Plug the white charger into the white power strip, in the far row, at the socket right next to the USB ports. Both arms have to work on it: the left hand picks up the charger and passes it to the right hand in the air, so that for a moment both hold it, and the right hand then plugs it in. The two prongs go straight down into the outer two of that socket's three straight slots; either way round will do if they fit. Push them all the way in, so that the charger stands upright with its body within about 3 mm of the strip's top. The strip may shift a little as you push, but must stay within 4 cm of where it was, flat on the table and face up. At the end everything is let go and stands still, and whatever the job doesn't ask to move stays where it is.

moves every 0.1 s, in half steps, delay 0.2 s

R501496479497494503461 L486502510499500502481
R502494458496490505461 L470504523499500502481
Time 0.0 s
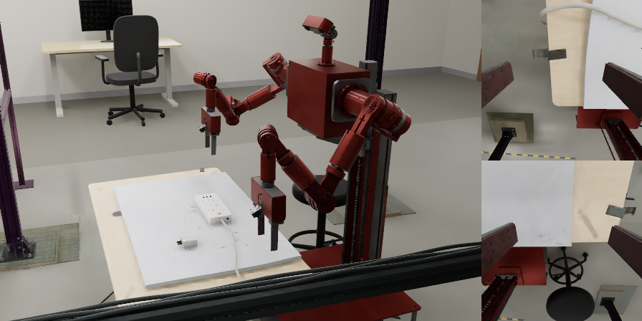C520 R466693793497600500469499595094e490665831 L521694591501600499467501594094e562667604

R504488420493482508477 L446506542499500504494
R506482391489474513494e475490446 L428508557
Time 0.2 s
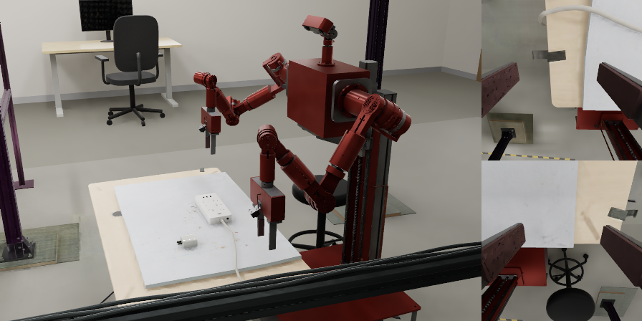C520 R466692789496600498466501594061e490666828 L518695593500600499466501594077e561667605

R507478383488472515500e476486444 L422510561498502506500
R507478383488470515500 L420510560497502508500
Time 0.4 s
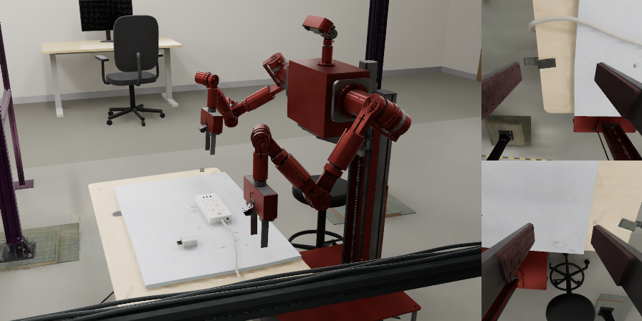C520 R467690777491599492457503590057e487665822 L510696599499600498466501594077e558665608

R507480381486472514500 L422512561498500506500
R507480383488472515500 L422510561498500506500
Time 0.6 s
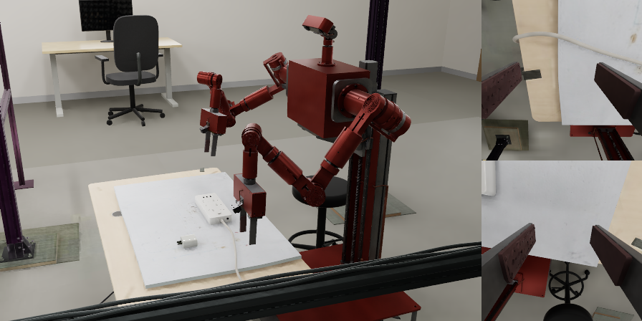C520 R468687760485598484445505583056e485663814 L499698606495600497467501594077e554663613

R507480383488472515500 L420510560497502508500e472476519
R507480383488472515500 L420512560497502509500e474474514
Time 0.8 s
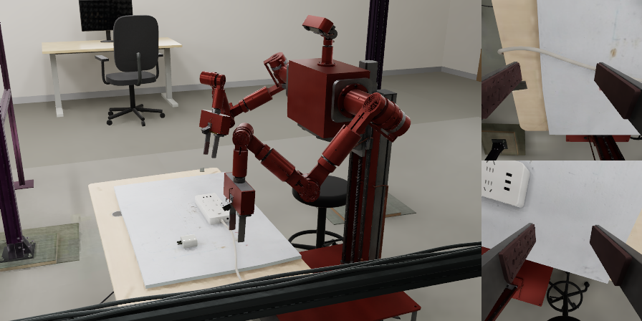C520 R468684747481596478436505577056e484662806 L491699613493600496466501594077e550661616

R507480383488472515500 L421514558498500510500
R507480383488472515500 L421514558498500510500
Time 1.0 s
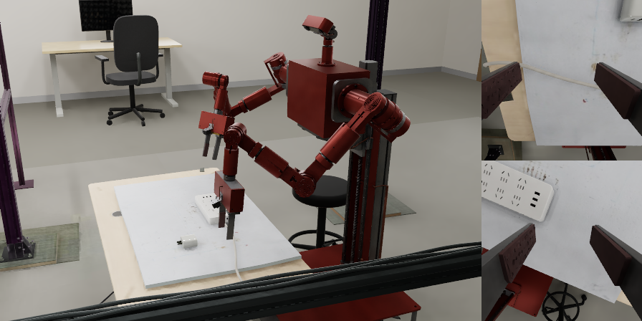C520 R469682737479594472430505571056e484661801 L484700617490599495467501594077e548659618

R507480383489472513500 L421518558496502511500
R507480383489472513500e522498434 L421520558495502513500e474468518
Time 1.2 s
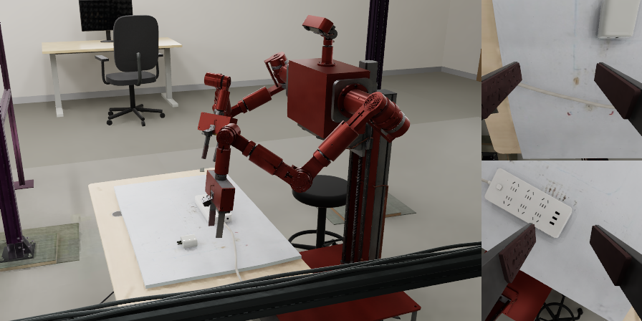C520 R469680724477591465422504563056e484659795 L476702623487599495466500594077e545656621

R505484404489478513500e528506442 L436520547495500513500e483476505
R506488426492482510500 L450520533495500513500
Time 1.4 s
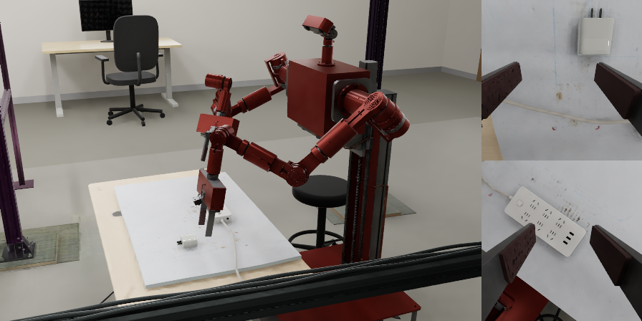C520 R470677711476588459416502554056e485659789 L467704630482598494467500594077e543653624

R503494452496488505500 L470520519497502508500
R501498473499494504500 L486516510
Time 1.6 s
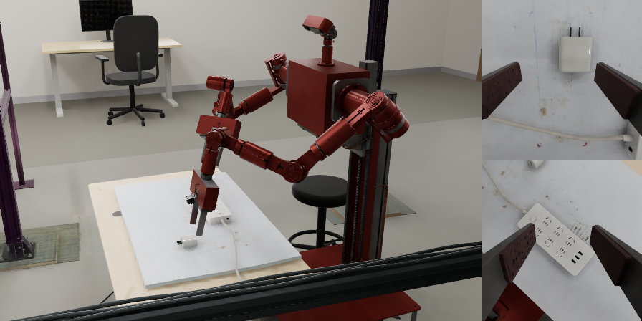C520 R470675702476585453412501547056e487658784 L460707633476597492467500594077e541651625

R502502490e516508485 L493508506e496492488
Re514510490 L498502506e498496487
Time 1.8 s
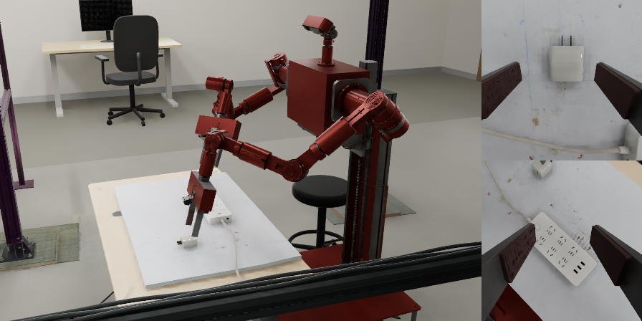C520 R470675699476584452411500545056e488659782 L459709634476597492467500595077e541650625

R501506503
R499504502
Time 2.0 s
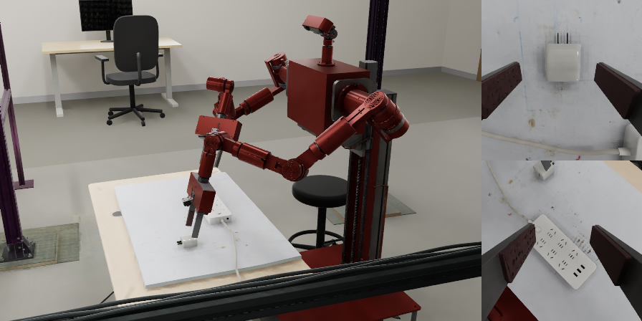C520 R470675699475584452411500545056e489659781 L459709635476597492468500595077e541650624

R499504502
R501504503
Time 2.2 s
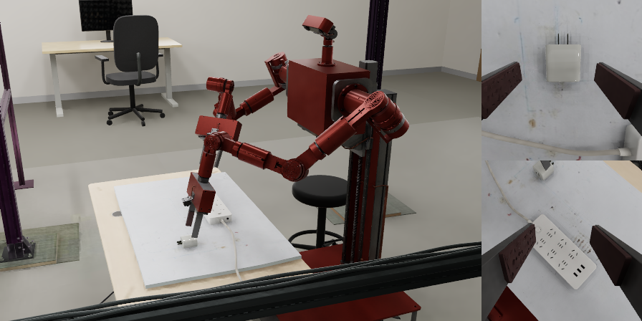C520 R470675699475585453411500545056e489659781 L459709635476597492468500595077e540650624

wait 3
L497508503
L493514506
L490530503500498500495
L487546502500498500495
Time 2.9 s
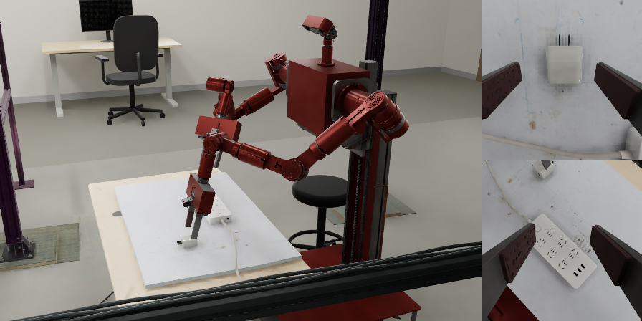C520 R470675699475585453411500545056e489659781 L459710635476597492467500595077e540650625

L489542500500500500494e496490488
L492532499500500500495e495488483
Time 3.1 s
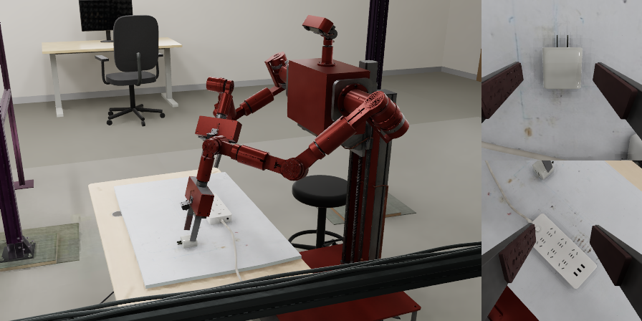C520 R470675699475585453411500545056e489659781 L457716635476597492467500594071e540649625

L493518495499500502494
L497512497500500500495
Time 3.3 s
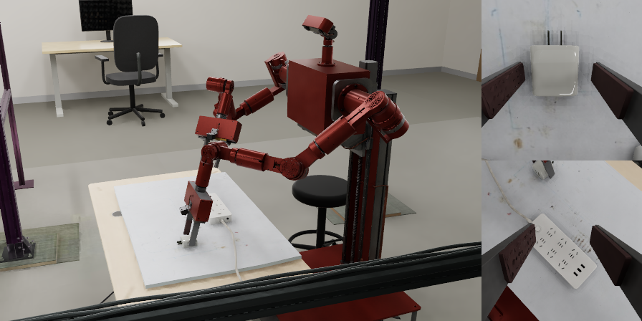C520 R470675699475585453411500545056e489659781 L456719635476597492467500594069e540648625

L498506499500500500460
L500502500500500500460
